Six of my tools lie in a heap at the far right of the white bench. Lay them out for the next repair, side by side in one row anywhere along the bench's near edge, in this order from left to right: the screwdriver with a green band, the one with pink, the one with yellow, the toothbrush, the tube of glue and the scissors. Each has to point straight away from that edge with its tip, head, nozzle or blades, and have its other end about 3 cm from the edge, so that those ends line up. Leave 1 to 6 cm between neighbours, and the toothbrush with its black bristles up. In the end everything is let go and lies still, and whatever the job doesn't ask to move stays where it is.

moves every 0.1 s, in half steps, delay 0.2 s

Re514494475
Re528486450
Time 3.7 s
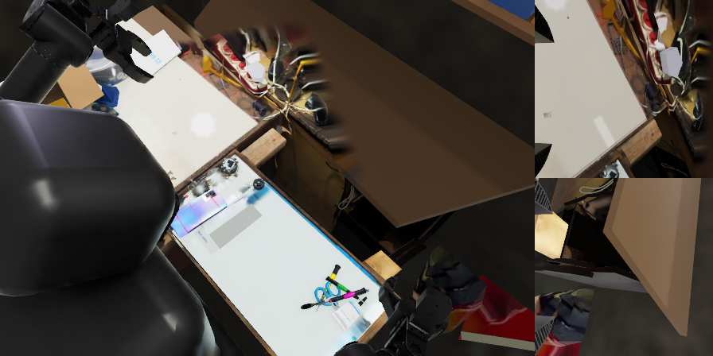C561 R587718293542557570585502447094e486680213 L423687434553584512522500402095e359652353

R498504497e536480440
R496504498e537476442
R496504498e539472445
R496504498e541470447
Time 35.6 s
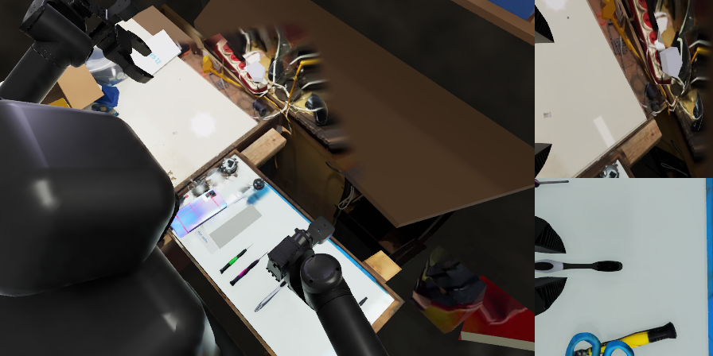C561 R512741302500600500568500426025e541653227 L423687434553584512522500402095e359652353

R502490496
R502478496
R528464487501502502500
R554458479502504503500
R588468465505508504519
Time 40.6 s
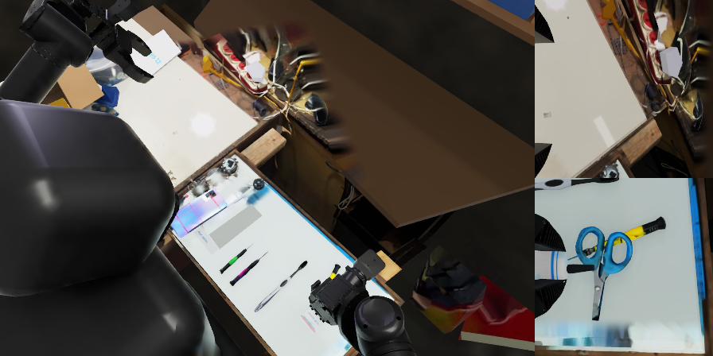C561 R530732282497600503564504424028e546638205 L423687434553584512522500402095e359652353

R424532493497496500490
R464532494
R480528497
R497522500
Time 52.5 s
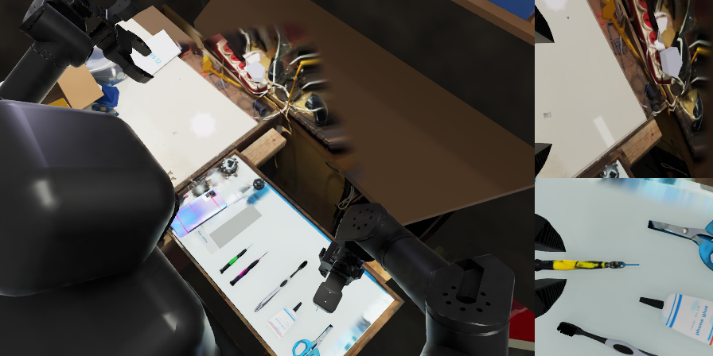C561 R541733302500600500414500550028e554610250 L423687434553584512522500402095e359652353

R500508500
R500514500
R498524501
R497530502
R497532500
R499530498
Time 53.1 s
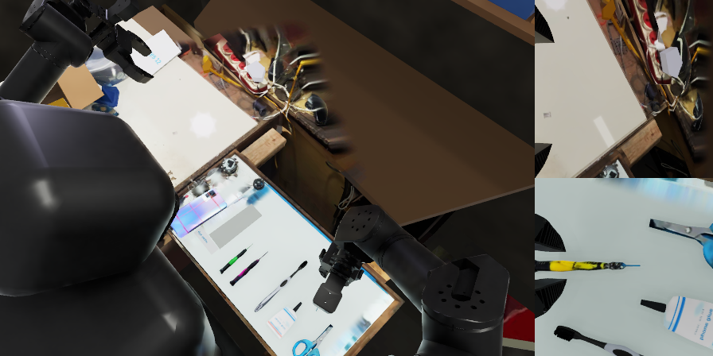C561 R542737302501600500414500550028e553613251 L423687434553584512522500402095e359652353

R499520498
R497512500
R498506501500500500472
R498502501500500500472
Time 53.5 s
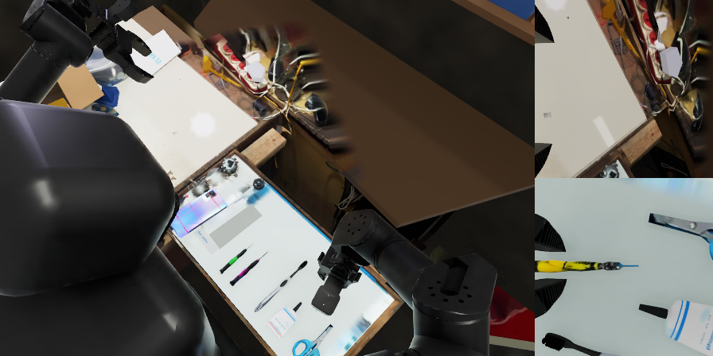C561 R542741302500600500414501550028e553616252 L423687434553584512522500402095e359652353

R498500501501500502481
R498500501501500502492
R497498500500500500492
R500494497500500500492
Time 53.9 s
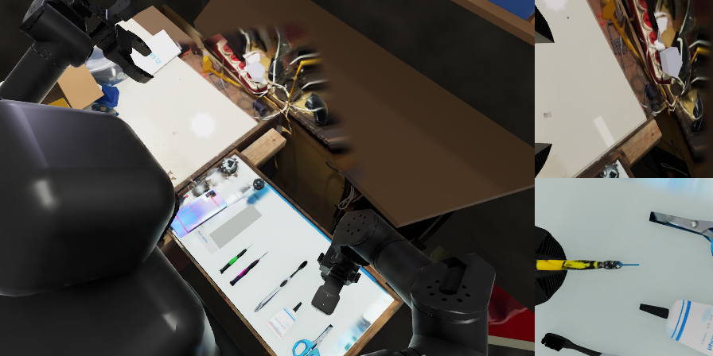C561 R541742302500600500414500550010e552616253 L423687434553584512522500402095e359652353

R500482500
R501470502
R500466503
R501464504
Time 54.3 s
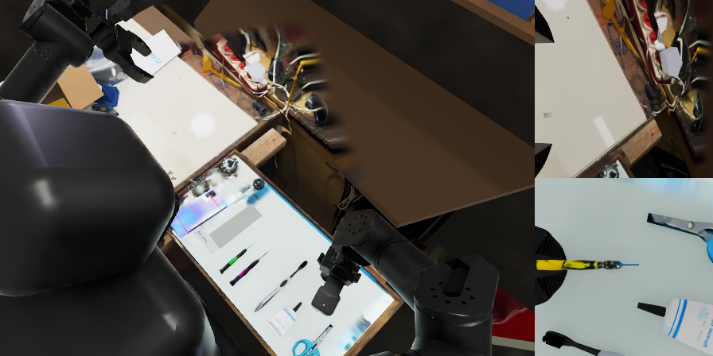C561 R541741302500600500414500550010e553615252 L423687434553584512522500402095e359652353

R500476503
R502490503
hold
hold
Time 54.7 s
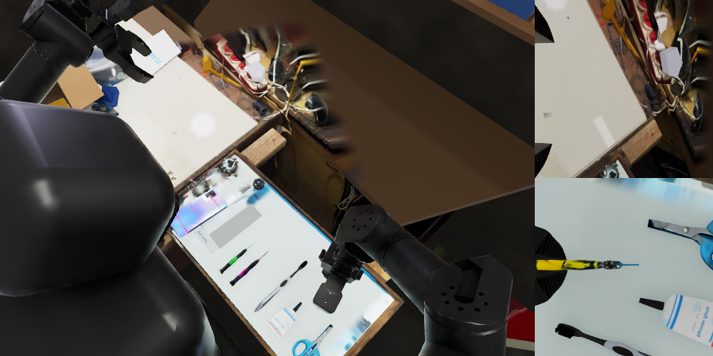C561 R541735302500600500414500550010e554611250 L423687434553584512522500402095e359652353

hold
R498486501
R498476501500502500492
R501464502500512500492
R501456502500522500492
R501466504502538499492
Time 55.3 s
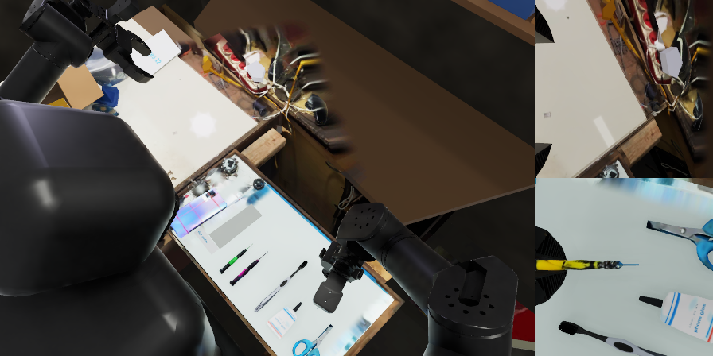C561 R541732302500600500414500551010e554610249 L423687434553584512522500402095e359652353

R498482504502550499492
R494496499500564500492
R490500497501574502492
R479502495501582502492
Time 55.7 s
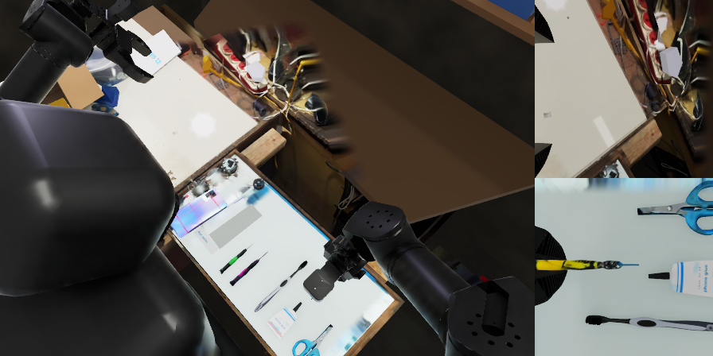C561 R542726303501600500436501576010e556608242 L423687434553584512522500402095e359652353

R469502495500588503492
R452502495500588503492e496552473
R445500495500588503492e492560486
R431500493501588504492
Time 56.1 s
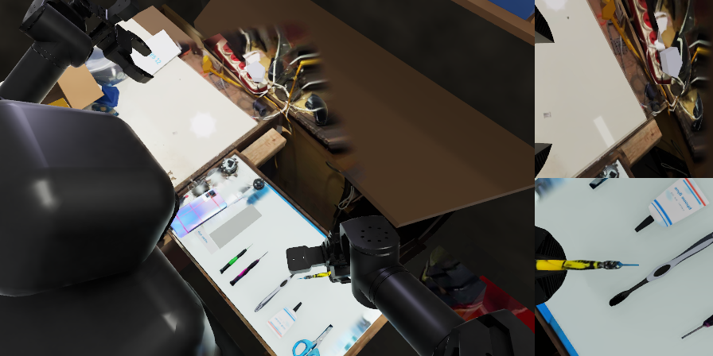C561 R540726302501600500493500600010e556615235 L423687434553584512522500402095e359652353

R430500495501588502492
R424500497501586502492
R423500499502588503492
R424500500501590504492
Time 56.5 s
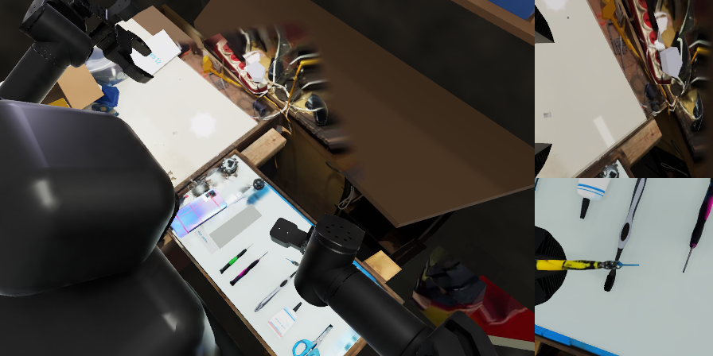C561 R530726301502600500556499583010e553628235 L423687434553584512522500402095e359652353

R434492500500604500492e475534547
R417486493497626500492e483526524
R395474491495648503492e486530498
R388462491492672503492e485536472
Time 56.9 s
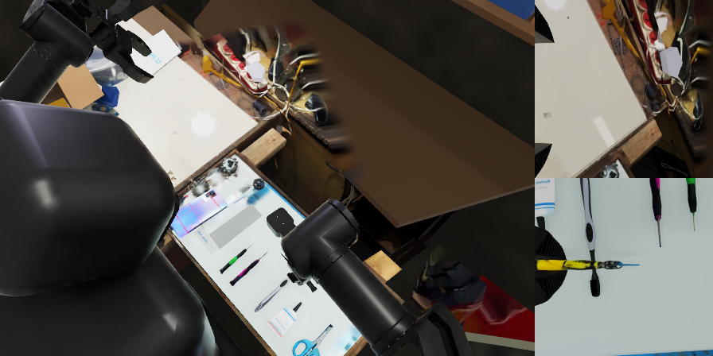C561 R521730301500600503582498558010e549638239 L423687434553584512522500402095e359652353

R398456482484692502492e481546452
R417470463473702500492e473558441
R432494443461702501492e462568436
R442524421453676504492e457570447
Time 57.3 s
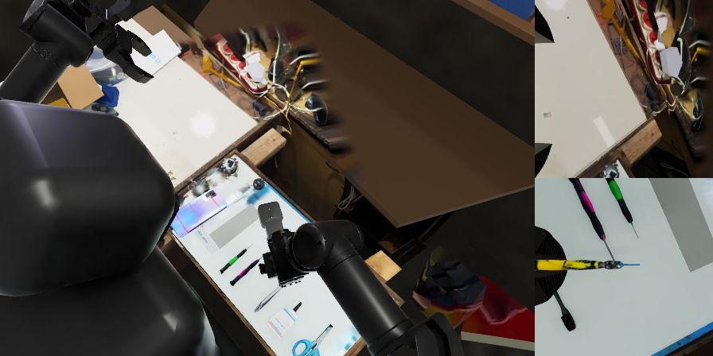C561 R506730306493599515596502528010e547641238 L423687434553584512522500402095e359652353

R442550409456642507492e454570459
R449562418463598507492e459556473
R455564441477558506492e467542489
R469544478492516503492
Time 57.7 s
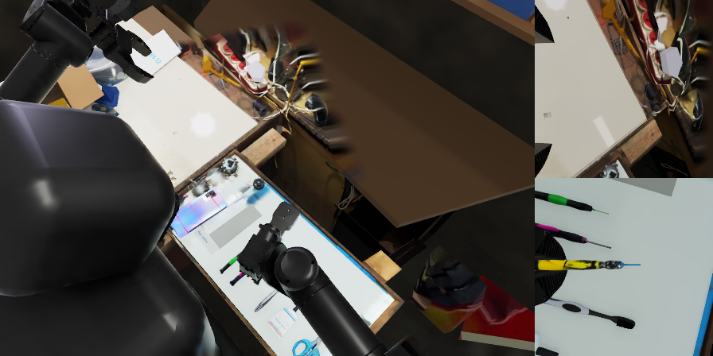C561 R497732304501600507579503439010e542651231 L423687434553584512522500402095e359652353

R490530497
R494520499
R495514496
R496504501501500502517e510488510
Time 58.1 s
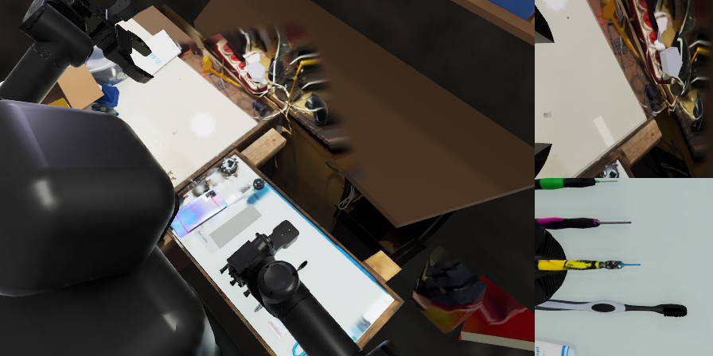C561 R493740299500600500568500427010e538656230 L423687434553584512522500402095e359652353

R494502499501500502517e512484514
R496500498500498500514
R496498501500498500506
R496498501
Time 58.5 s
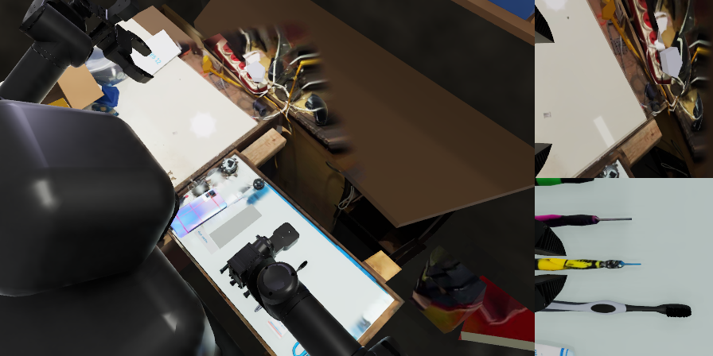C561 R493742299500600500568500426020e539655232 L423687434553584512522500402095e359652353

R496498501
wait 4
R498486501
R498474501
R518454497
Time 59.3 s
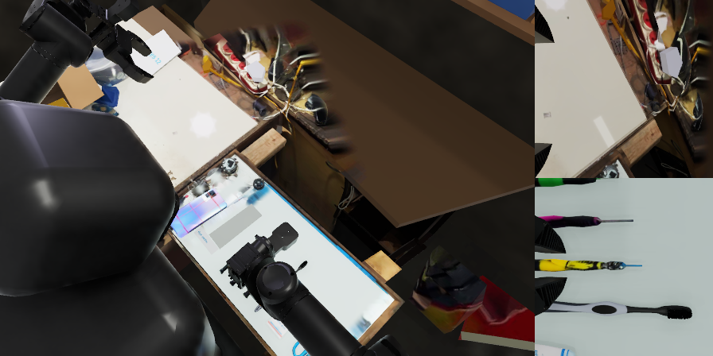C561 R492741298500600500568500427025e540654232 L423687434553584512522500402095e359652353

R537438491
R584432480502502499518e550426457
R618432470502500499518e555404439
R644456464502500496531
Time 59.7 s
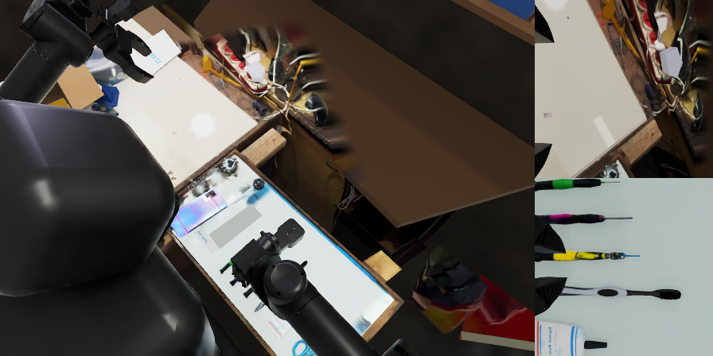C561 R497732296499600499568500427027e543648228 L423687434553584512522500402095e359652353

R643478462502500499523
R646492457499502498532
R649496460500504497523
R640498462500504497532
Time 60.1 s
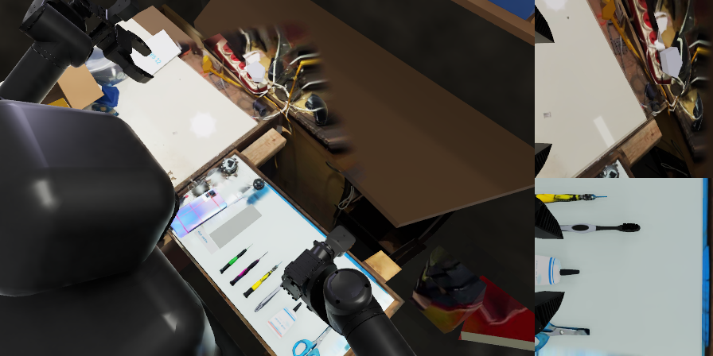C561 R523724288499600500569501428058e551633216 L423687434553584512522500402095e359652353

R633498462500502497523
R592498474500502497515
R556498485499504498506
R519500496
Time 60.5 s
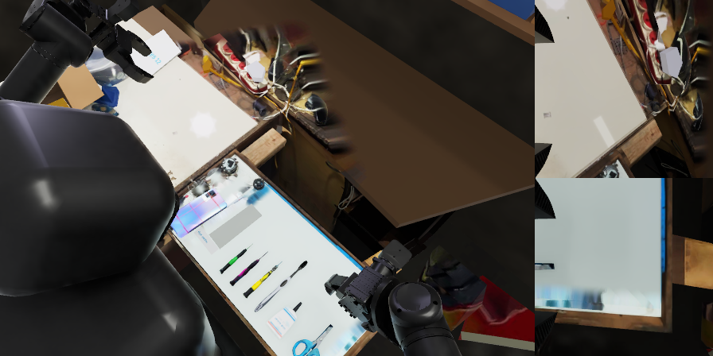C561 R549724281500600500569500428091e552625209 L423687434553584512522500402095e359652353

R509498499
hold
hold
hold
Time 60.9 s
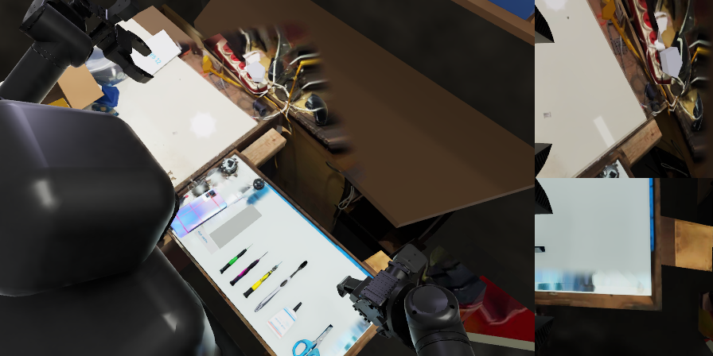C561 R553724279500600499568499427095e552624209 L423687434553584512522500402095e359652353

hold
hold
hold
hold
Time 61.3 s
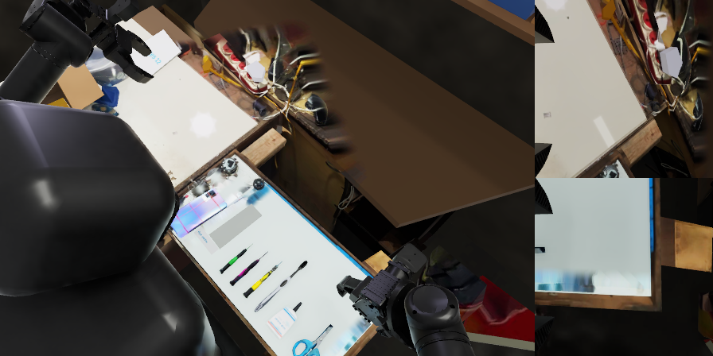C561 R553724279500600500568500427095e552624209 L423687434553584512522500402095e359652353

hold
hold
hold
hold
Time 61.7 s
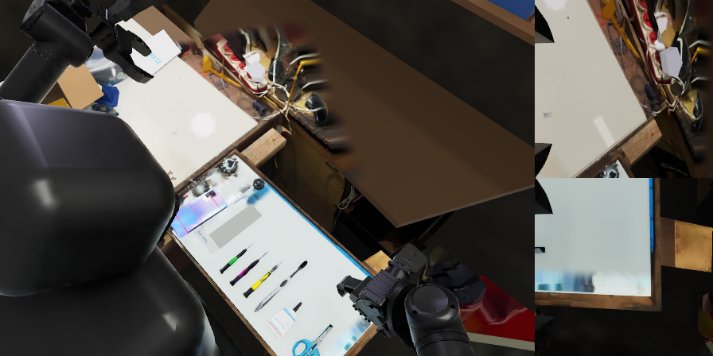C561 R553724279500600500568500427095e552624209 L423687434553584512522500402095e359652353

hold
hold
hold
hold
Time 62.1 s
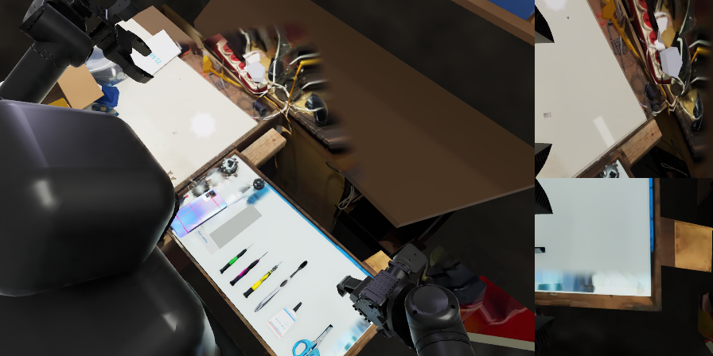C561 R553724279500600500568500427095e552624209 L423687434553584512522500402095e359652353

done
